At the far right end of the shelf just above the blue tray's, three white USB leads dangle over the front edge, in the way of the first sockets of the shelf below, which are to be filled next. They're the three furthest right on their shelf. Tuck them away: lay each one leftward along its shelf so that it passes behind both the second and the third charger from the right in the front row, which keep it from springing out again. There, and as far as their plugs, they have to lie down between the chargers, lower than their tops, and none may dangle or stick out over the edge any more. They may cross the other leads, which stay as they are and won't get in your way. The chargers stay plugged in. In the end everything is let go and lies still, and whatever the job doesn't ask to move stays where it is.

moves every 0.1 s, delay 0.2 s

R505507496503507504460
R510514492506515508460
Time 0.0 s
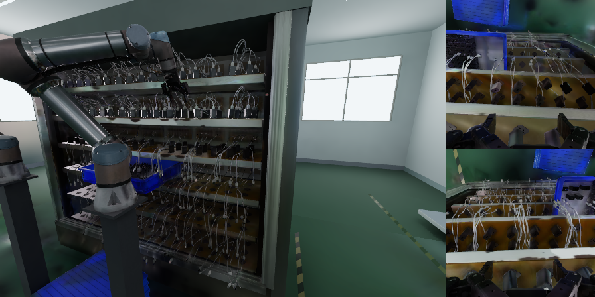C511 R441486500515588546406498534088 L222486575518587545406502533088

R519526486512527514460
R526536480516537519490
R532544476520545523460
R535549473522551526468
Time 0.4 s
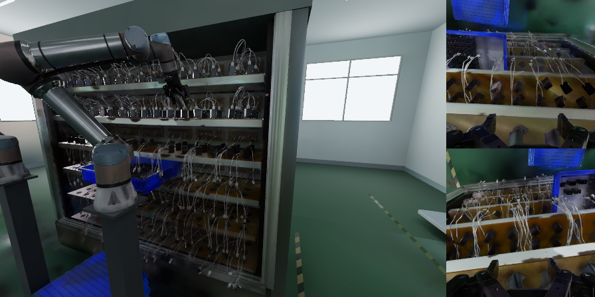C511 R444490498515586549413488547060 L222486575518587545406502533088

R538551472523553528481
R539553472524555530481
R540553474525554532492
R541553477526552534500
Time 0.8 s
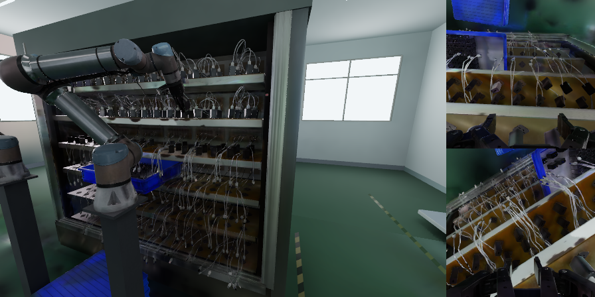C511 R453502491519580557444461573029 L222486575518587545406502533088

R541552480527551536500
R542551482528549537500
R542551484529549538500
R542551485529548539500
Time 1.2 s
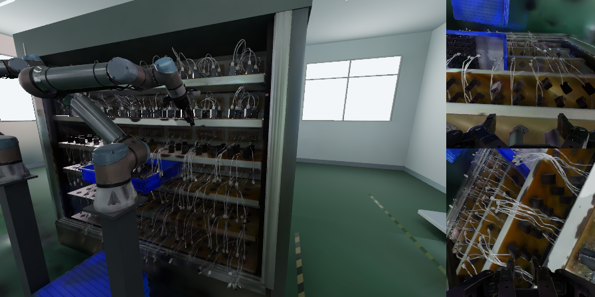C511 R462515486523573564493436576028 L222486575518587545406502533088

R542551485530547539500
R543552485530547539500
R545554486531545539500
R547556488531543539500
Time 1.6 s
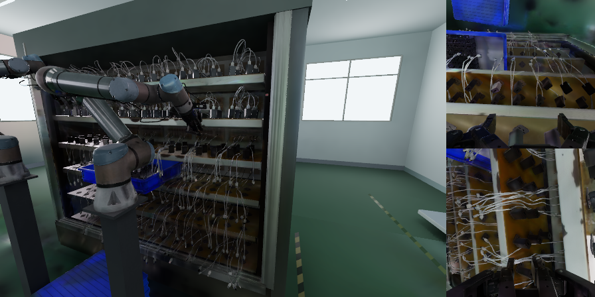C511 R471525483527566570537426556028 L222486575518587545406502533088

R551560490533540540500
R554564491534537540500
R557567493536534539500
R558569494537532539500
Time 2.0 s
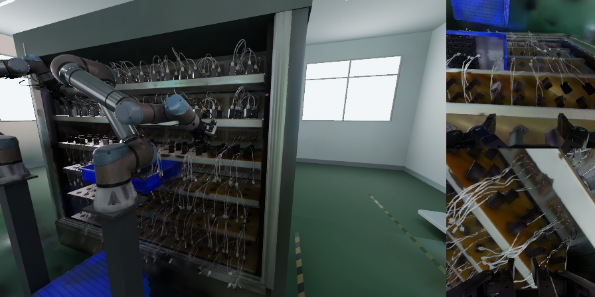C511 R483539480534557575574435517028 L222486575518587545406502533088

R558569494537531538500
R557569495537530537500
R551563495533527533500
R546557496530524530500
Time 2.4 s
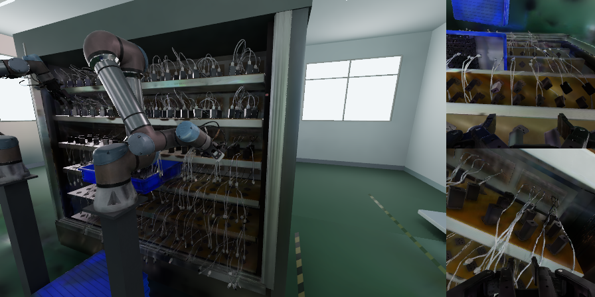C511 R498554478539546580590462478028 L222486575518587545406502533088

R533543498523518522500
R520530500516512515500
R510518500509506509500
R504509500504503504500
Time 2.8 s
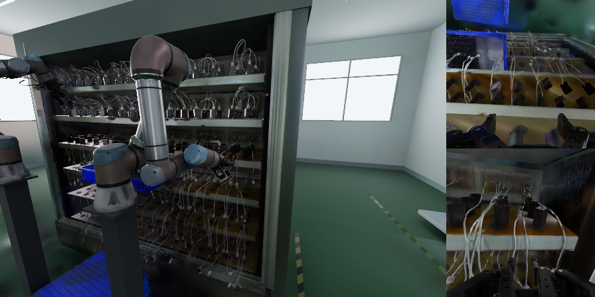C511 R510568477546536582588495453028 L222486575518587545406502533088

R502504500502501502500
R501502500
hold
hold
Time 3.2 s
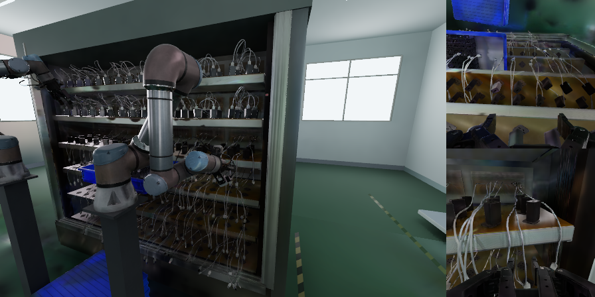C511 R511570477546534582587500451028 L222486575518587545406502533088

hold
hold
hold
R502501506500499500534
R504503512500497500534
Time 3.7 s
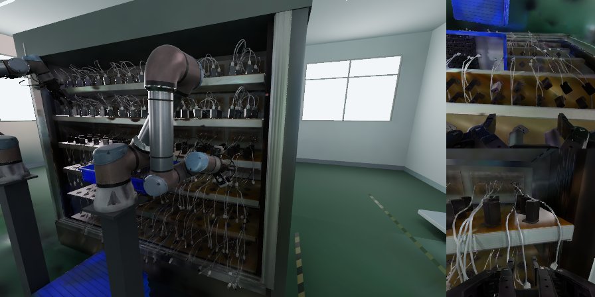C511 R511571477546534582587501451028 L222486575518587545406502533088

R507506521500495500534
R509510528500494500534
R511513534500493500521
R512514537500492500507
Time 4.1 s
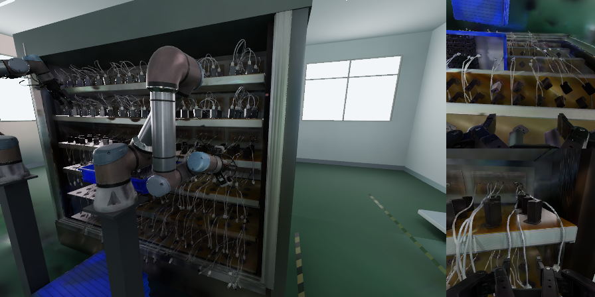C511 R512571479544534583588500453048 L222486575518587545406502533088

R511513535500492500500
R510512532500493500500
R507509523500495500500
R505506515500497501500
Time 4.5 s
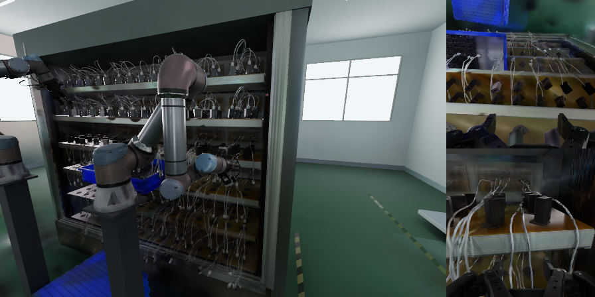C511 R514574488539534586591500458062 L222486575518587545406502533088

R503504508
R502502504
R501502502
hold
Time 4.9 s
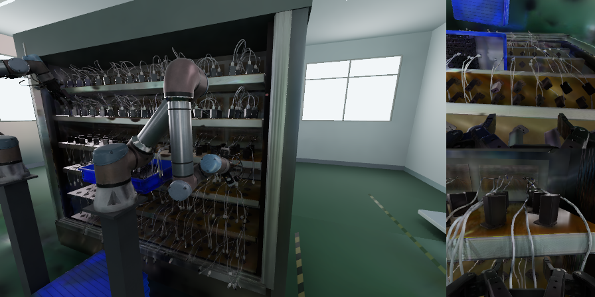C511 R516575492536534587592500462062 L222486575518587545406502533088

hold
hold
hold
hold
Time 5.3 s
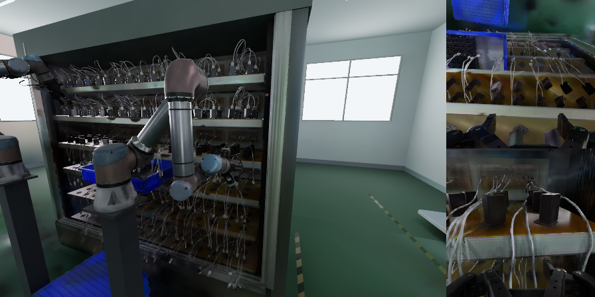C511 R516576493536534587592501462062 L222486575518587545406502533088

hold
R500499499500500499460
R500499499500500499460
R500499499500500499460
hold
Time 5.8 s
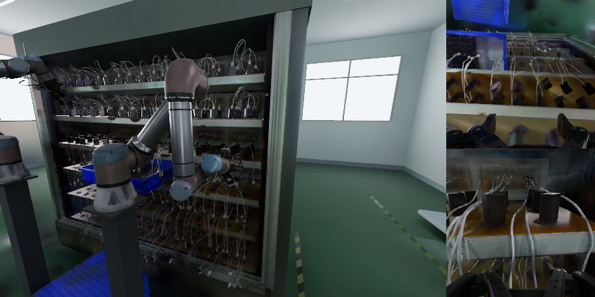C511 R516576493536534587592500462062 L222486575518587545406502533088

R500499500500500500460
R500499500500500500465
R500499500500500500478
R500498500500500500478
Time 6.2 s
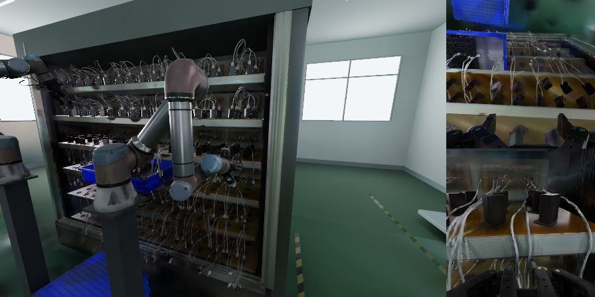C511 R516576492536534587592500462022 L222486575518587545406502533088

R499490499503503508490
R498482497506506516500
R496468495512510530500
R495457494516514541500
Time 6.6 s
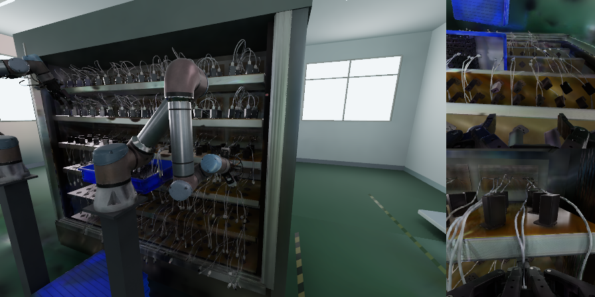C511 R516575492536534587592502461004 L222486575518587545406502533088

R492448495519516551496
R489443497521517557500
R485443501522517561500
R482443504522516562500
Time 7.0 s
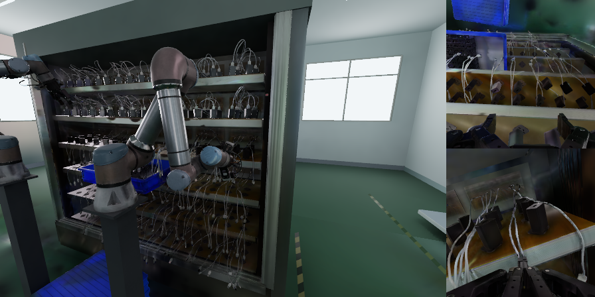C511 R515566491534535587582533454000 L222486575518587545406502533088

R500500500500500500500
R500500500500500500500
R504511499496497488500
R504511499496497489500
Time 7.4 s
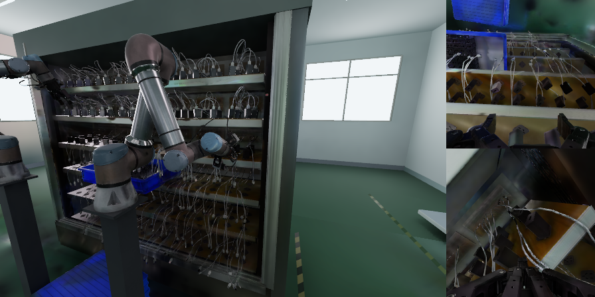C511 R512554491530535589555570454000 L222486575518587545406502533088

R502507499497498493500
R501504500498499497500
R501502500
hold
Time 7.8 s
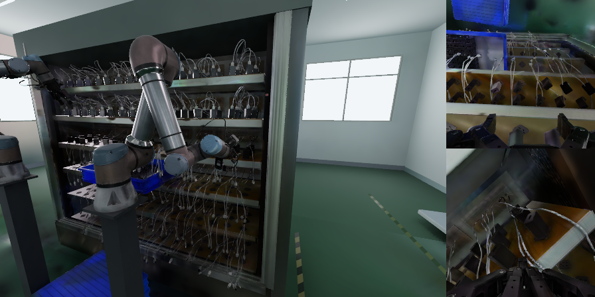C511 R513557491531535589562563454000 L222486575518587545406502533088

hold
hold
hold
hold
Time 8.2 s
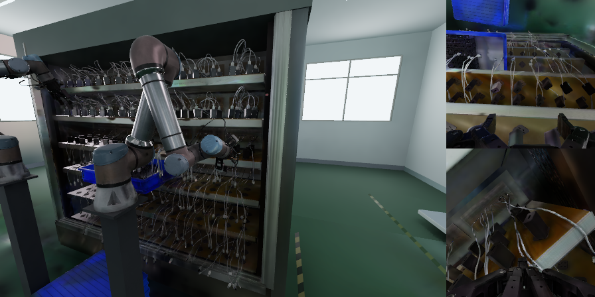C511 R513557491531536588564561453000 L222486575518587545406502533088

R498504492501501500540
R497508485501501499540
R496517475500501498540
R496525467500500497540
R496534465499500496540
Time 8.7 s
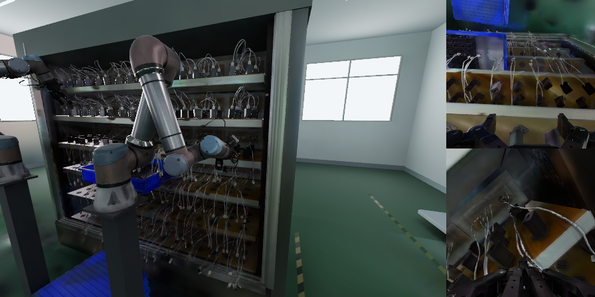C511 R513558490531535588563562453007 L222486575518587545406502533088

R496540465499500494530
R497540470499500494517
R498539476498500494516
R499528484499500495506
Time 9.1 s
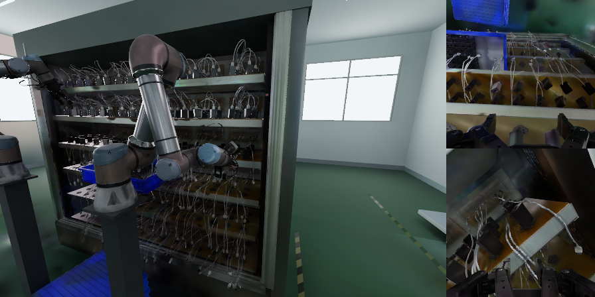C511 R512566481533535588565559452051 L222486575518587545406502533088

R499519490499500497500
R500510495
R500505497
R500502498
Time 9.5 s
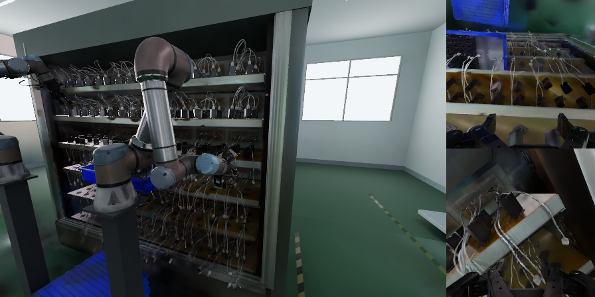C511 R512573477534535588567556452057 L222486575518587545406502533088

hold
hold
hold
hold
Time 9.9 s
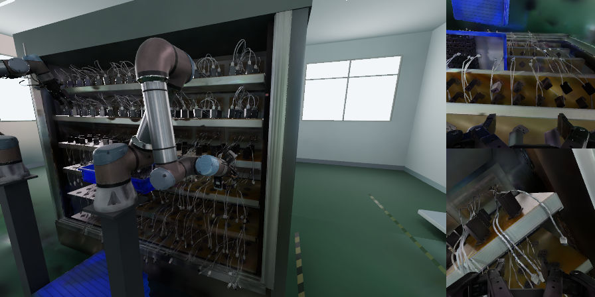C511 R512573477534535587568555452057 L222486575518587545406502533088

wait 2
R499499501497498494500
R498499501495496487500
R497498501490494476500
R496497501486492468500
R495497502483490462500
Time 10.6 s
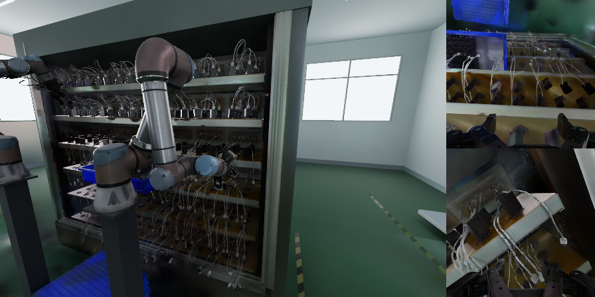C511 R512573477535534587572550452057 L222486575518587545406502533088

R494497502482489458500
R495497502483490461500
R495497502484491464500
R496498501489493474500
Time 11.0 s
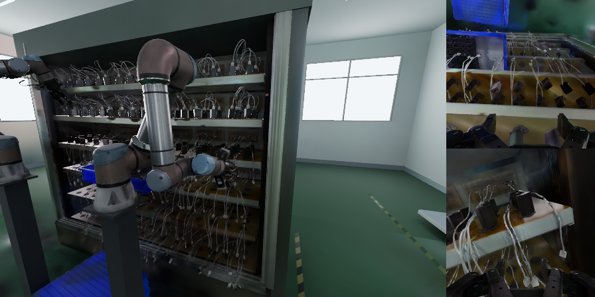C511 R511573477538535586585523453057 L222486575518587545406502533088

R498498501493496483500
R499499500496497491500
R500499500498499496500
hold
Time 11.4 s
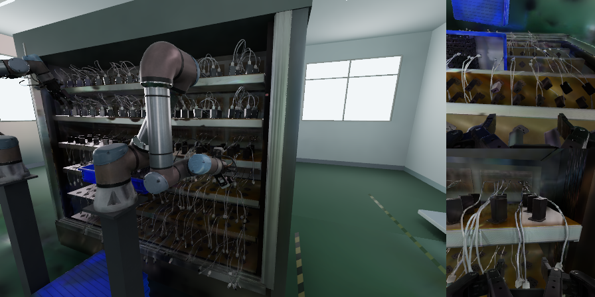C511 R510572477541534585591496458057 L222486575518587545406502533088

hold
hold
R503502506500499500478
R505503511500499500478
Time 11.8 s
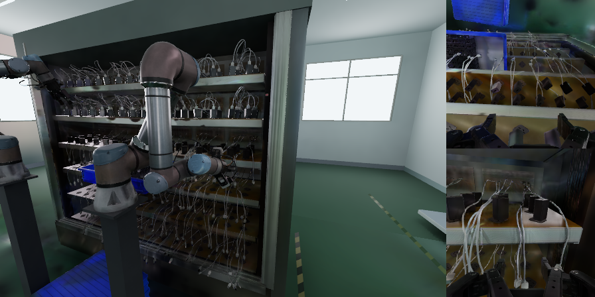C511 R510572477541534585591494458057 L222486575518587545406502533088

R509506521500498501478
R513509528501498502490
R515511534501497503491
R517512537501497503500
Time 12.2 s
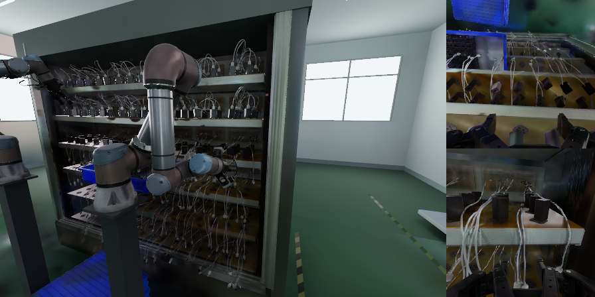C511 R511573480540534585591494459035 L222486575518587545406502533088

R515511535501497503500
R514510532501498503500
R510508523
R506506515
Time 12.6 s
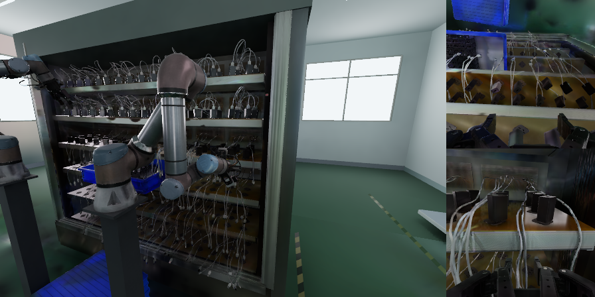C511 R515575489538534586592496461035 L222486575518587545406502533088

R504504509
R502502505
R501502502
hold
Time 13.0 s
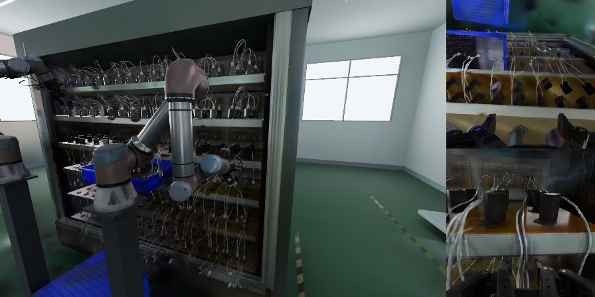C511 R516576492537534586592497462035 L222486575518587545406502533088

hold
hold
hold
hold
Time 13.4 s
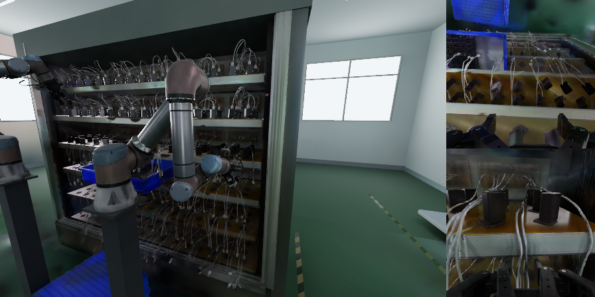C511 R517576492537534587592498462035 L222486575518587545406502533088

hold
R500499500500500500465
R500499500500500500465
R500498500500500500465
hold
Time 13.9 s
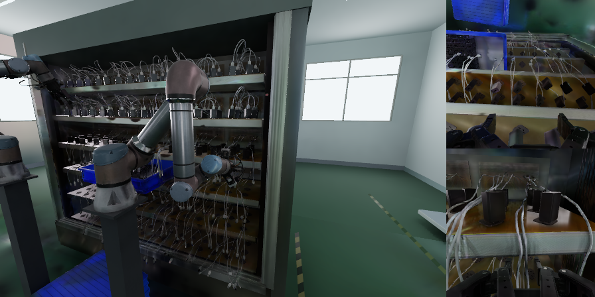C511 R517577492536534587592498462035 L222486575518587545406502533088

R500498500500500500478
R500498500500500500492
R499490499503502507500
R498481498506505514500
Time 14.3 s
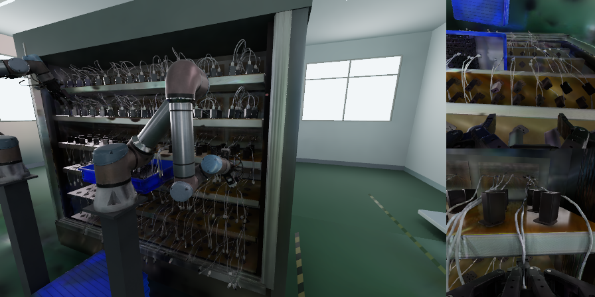C511 R517576492536534587592498462004 L222486575518587545406502533088

R496467497511509527500
R495455495515513537496
R492447497518515547496
R489443498520516554496
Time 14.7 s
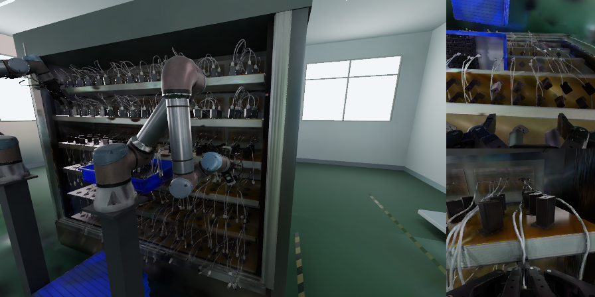C511 R516572492536534587591510459004 L222486575518587545406502533088

R485442501521517559496
R482443503522517563496
R478447509522517565496
R474451515522517566496
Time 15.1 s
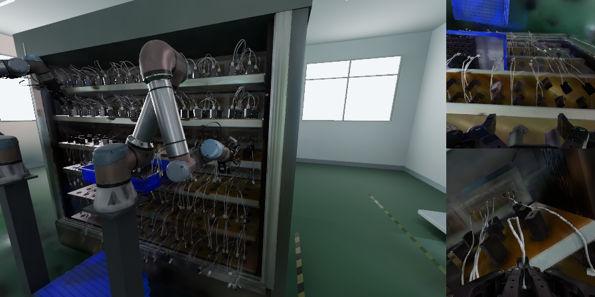C511 R514559492532535588571552453004 L222486575518587545406502533088

R470460527520517563496
R466467538518516560496
R468478550514514550496
R471486560511512542496
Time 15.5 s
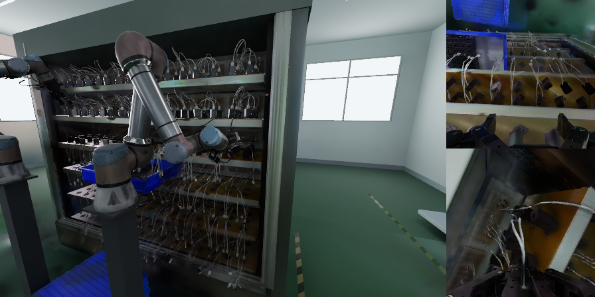C511 R507546496525535590520590460004 L222486575518587545406502533088

R478495565506509529496
R483501568503506520496
R489504562500504512496
R493506554499502507496
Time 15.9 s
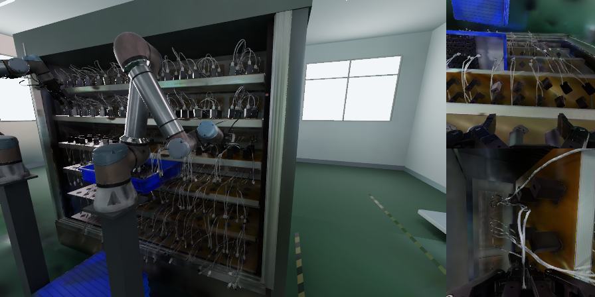C511 R501543510522535591486593467004 L222486575518587545406502533088

R496505538499501504496
R499504525
R500503514
R500502507
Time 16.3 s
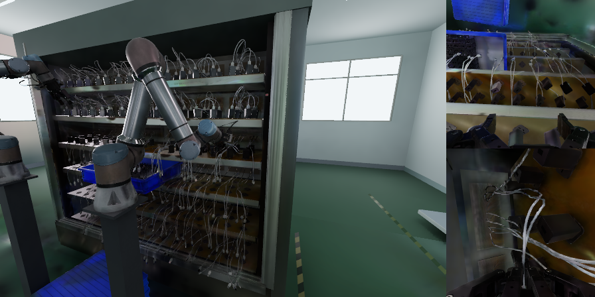C511 R499544522521537590480592467004 L222486575518587545406502533088

R501501503
hold
hold
hold
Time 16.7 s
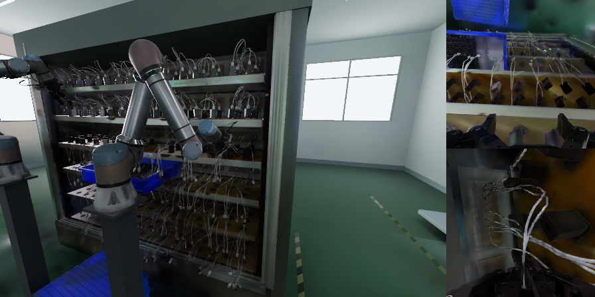C511 R499545524521537590480592467004 L222486575518587545406502533088

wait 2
R500501503499497500496
R499502506499493501496
R499507508497490502496
R499511510496488503496
R499518508493491503496
R499524505491494503496
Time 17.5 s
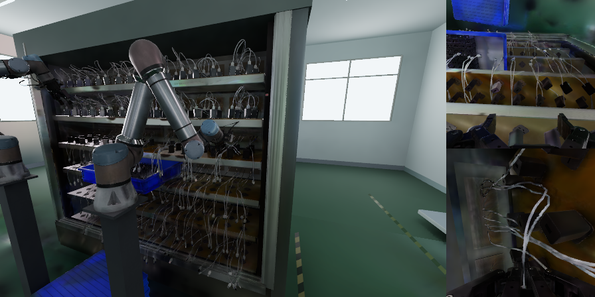C511 R499546525516539591480591464004 L222486575518587545406502533088

R498528501490498503496
R498531498489501503496
R498529496490503502496
R498527495491503502496
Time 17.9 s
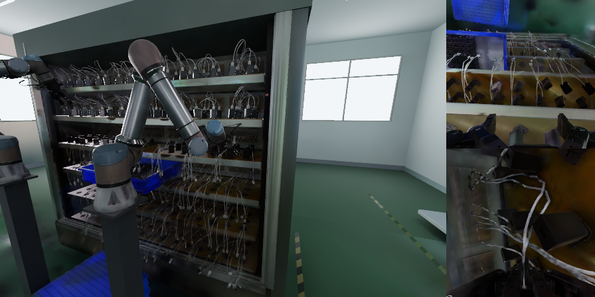C511 R499552526511546588480588457004 L222486575518587545406502533088

R498520496493503501496
R498513497496502501496
R498508498
R499504499
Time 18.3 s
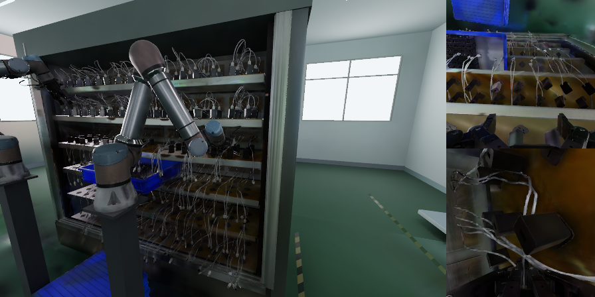C511 R499558525512552584478584451004 L222486575518587545406502533088

R499502500
hold
hold
hold
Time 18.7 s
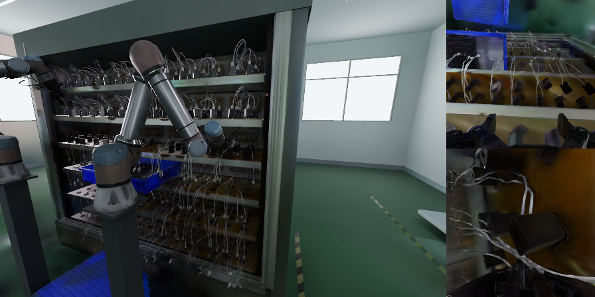C511 R498559525512553584477584450004 L222486575518587545406502533088

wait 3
R500500499500500500514
R499500498500500500514
R499500494500500500514
R498499490500500500514
R497497479
